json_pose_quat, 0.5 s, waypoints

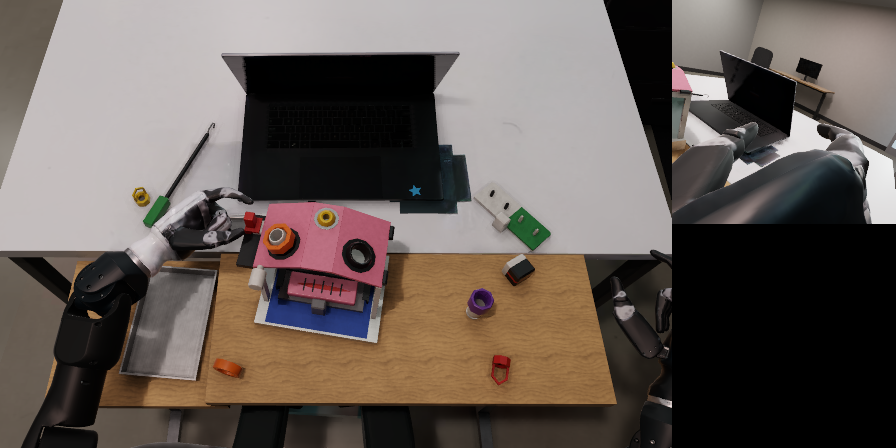R 443 -370 229, 78 63 7, 57 -75 33, 50, tips 11 85 165, 12 154 178, -5 101 117, -19 108 113, -38 117 110. L 500 149 180, -7 -96 26, 100 -8 -1, 39, tips 10 98 159, 11 160 162, 26 112 111, 34 109 111, 57 108 108. Camera 133 -19 880, 47 4 -88, 9 -100 0
{"right": {"position": [0.443, -0.370, 0.229], "rotation": [0.124, -0.595, -0.331, -0.722], "gripper": 0.050, "thumb": [0.011, 0.085, 0.165], "index": [0.012, 0.154, 0.178], "middle": [-0.005, 0.101, 0.117], "ring": [-0.019, 0.108, 0.113], "little": [-0.038, 0.117, 0.110]}, "left": {"position": [0.500, 0.149, 0.180], "rotation": [0.537, 0.445, 0.415, -0.585], "gripper": 0.039, "thumb": [0.010, 0.098, 0.159], "index": [0.011, 0.160, 0.162], "middle": [0.026, 0.112, 0.111], "ring": [0.034, 0.109, 0.111], "little": [0.057, 0.108, 0.108]}}

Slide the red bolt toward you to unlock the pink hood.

{"right": {"rotation": [0.125, -0.594, -0.332, -0.722], "gripper": 0.048}, "left": {"position": [0.499, 0.141, 0.178], "rotation": [0.536, 0.445, 0.412, -0.588], "gripper": 0.000, "thumb": [0.011, 0.106, 0.157], "index": [0.012, 0.148, 0.160]}}
